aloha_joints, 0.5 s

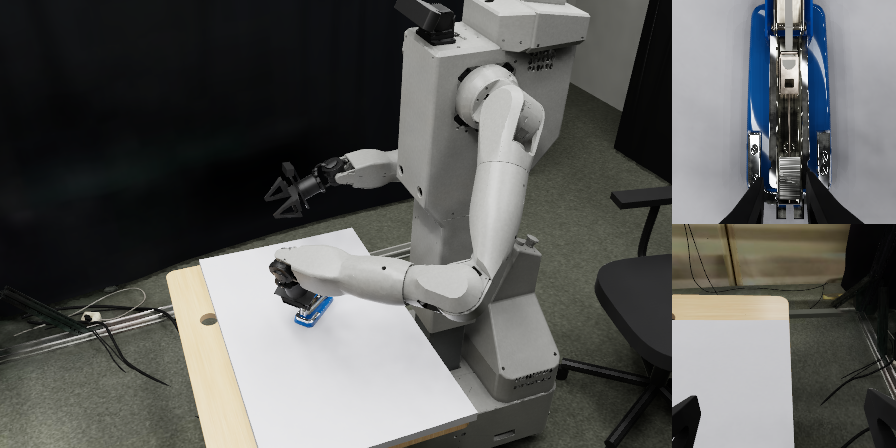R joints 30 -4 -3 125 -4 -27 1, 454 -246 152, 94 1 -35, 1 -100 1, 89. L joints 38 40 -63 -92 -16 -6 83, 471 94 51, -29 -26 -92, -66 75 -1, 23. Camera 900 1493 1311, -29 -77 -56, -94 35 0
[0.657, 0.696, -1.094, -1.606, -0.284, -0.109, 1.442, 0.25, 0.520, -0.077, -0.044, 2.189, -0.074, -0.464, 0.013, 0.99]

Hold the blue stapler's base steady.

[0.693, 0.715, -1.118, -1.628, -0.247, -0.099, 1.446, 0.37, 0.520, -0.077, -0.044, 2.189, -0.074, -0.464, 0.013, 0.99]
